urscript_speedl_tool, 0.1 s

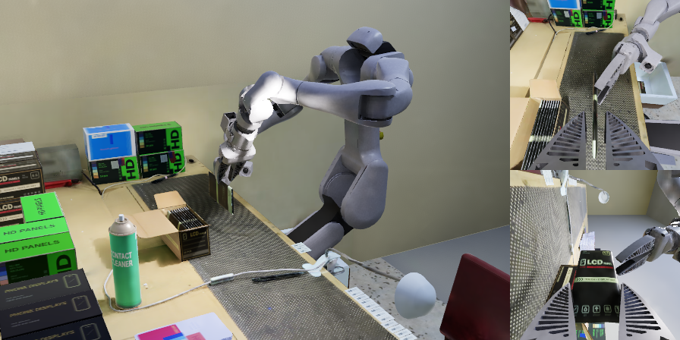R -118 692 1737, -9 1 -100, 0 -100 -1, 83. L -92 632 1663, -28 82 50, 87 0 49, 33. Camera 829, 0 34 94, 100 0 0

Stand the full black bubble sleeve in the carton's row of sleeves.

speedl(in_tool([0.000, 0.000, 0.000, 0.00, 0.00, 0.00]), a=5) # right
rq_move(89) # right
speedl(in_tool([-0.001, -0.002, 0.018, 0.00, 0.00, 0.00]), a=5) # left
rq_move(183) # left
